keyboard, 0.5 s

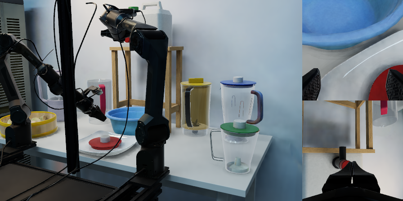R -125 -14 1337, 10 35 93, -99 0 11, 0. L -222 314 1301, 66 66 35, 48 -2 -88, 61. Camera 421, 0 18 98, 100 1 0

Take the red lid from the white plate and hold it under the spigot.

L> d9 f14 s55 i1 e4 l1 z8
